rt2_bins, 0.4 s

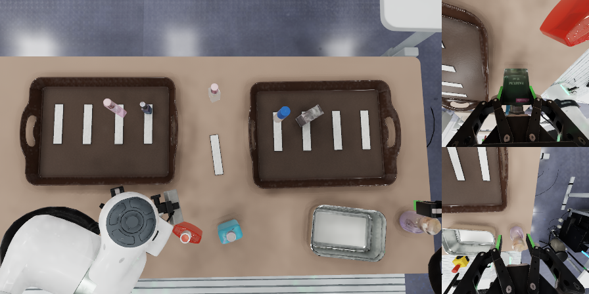R 405 -492 129, 3 1 -100, 0 -100 -1, 65. L 372 228 77, -7 29 -95, -97 -26 0, 64. Camera 465 13 854, 10 -3 -99, 0 -100 3

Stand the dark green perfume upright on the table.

0 103 120 130 129 131 128 70 137 118 129 163 138 129 189
